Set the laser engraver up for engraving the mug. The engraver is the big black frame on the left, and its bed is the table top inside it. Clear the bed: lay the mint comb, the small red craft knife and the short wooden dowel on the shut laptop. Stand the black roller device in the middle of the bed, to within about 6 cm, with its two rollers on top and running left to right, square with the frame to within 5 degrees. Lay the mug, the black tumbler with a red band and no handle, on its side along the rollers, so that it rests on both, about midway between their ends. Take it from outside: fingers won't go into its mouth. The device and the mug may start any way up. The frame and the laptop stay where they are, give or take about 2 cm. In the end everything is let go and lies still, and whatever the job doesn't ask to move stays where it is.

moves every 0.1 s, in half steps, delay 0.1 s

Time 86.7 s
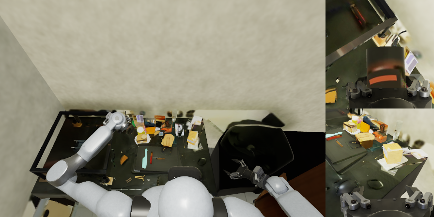C550 R602765356451560562569484570090e641668235 L426754424494588547554463575079e383699315

L376486509500480502490
L376494503498480502490e489502473
L375498501498480500490e491506477
L375512493494480499490
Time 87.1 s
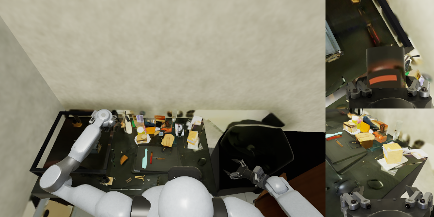C550 R602765356451560562569484570090e641668235 L402752426487588546545464582079e380697309

L376522489492480499490
L379536483492478499490
L383546478490478499490
L388558472486478498490
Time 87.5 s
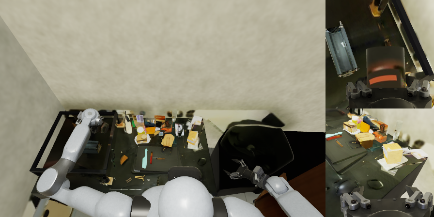C550 R602765356451560562569484570090e641668235 L378758423482590539533468589079e380698307

L394564469485476496490e507524505
L402572466485476494490e509530509
L407576462485476492490
L415584455483474490490
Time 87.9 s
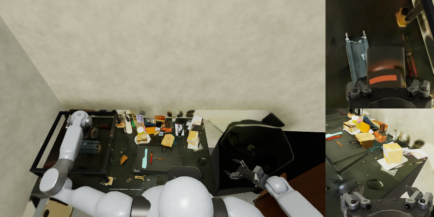C550 R602765356451560562569484570090e641668235 L359771417481594527517476596079e381702309

L422590452483472488490
L450584463485480490490
L469574473489486495490e518534520
L491554489496494496490e515532510
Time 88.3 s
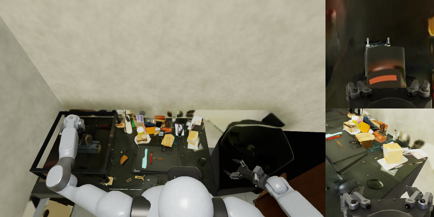C550 R602765356451560562569484570090e641668235 L347786411483597516502484599079e384706313

L501542494
L498524496
L497516494
L500508496500500500514
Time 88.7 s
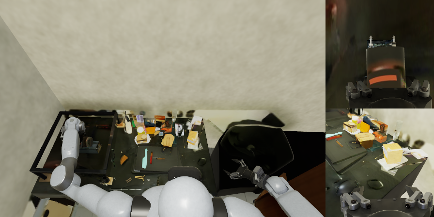C550 R602765356451560562569484570090e641668235 L348791410485598516501484599079e385709314

L500508496498500500511
L499506494498500500509
L500506496
L500506496
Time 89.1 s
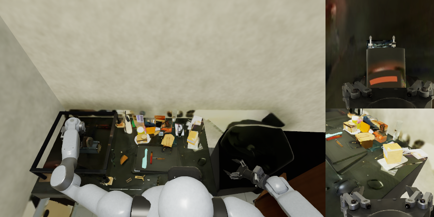C550 R602765356451560562569484570090e641668235 L348791410484598516501484599088e385709314

L499506494
L502504496
L502502498
hold
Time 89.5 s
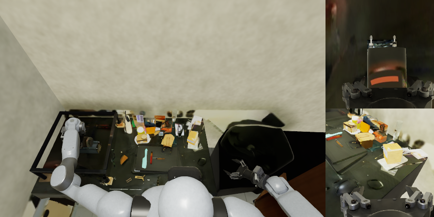C550 R602765356451560562569484570090e641668235 L348792410484598515501485599088e385709314

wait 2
L502480500
L506462501
L510434501
L512418497
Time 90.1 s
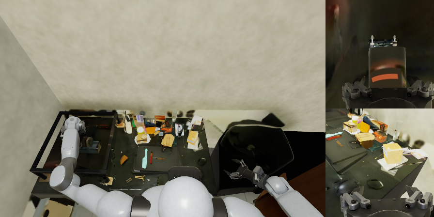C550 R602765356451560562569484570090e641668235 L349786409485598514501486599088e384707313

L510410497
L510412497
L512412497e489478489
L510412497e485452488
